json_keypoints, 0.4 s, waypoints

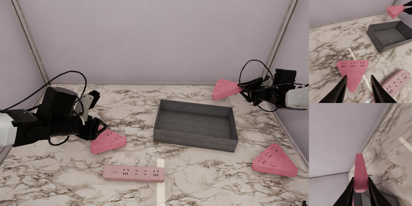R 554 -383 126, 82 45 -36, -20 -36 -91, 30. L 310 179 140, 64 -44 -63, -50 -86 10, 51. Camera -168 -8 632, 77 0 -64, 1 -100 1
{"right": {"points": [456.3, -436.7, 168.9, 559.4, -373.7, 148.4, 549.2, -391.7, 102.8]}, "left": {"points": [233.0, 232.2, 215.1, 292.5, 148.6, 143.5, 327.6, 209.4, 136.5]}}

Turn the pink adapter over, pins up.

{"right": {"points": [441.0, -378.4, 257.7, 513.2, -298.2, 204.3, 503.6, -303.2, 187.5]}, "left": {"points": [270.7, 130.8, 211.0, 312.3, 29.7, 150.3, 369.0, 67.9, 166.0]}}
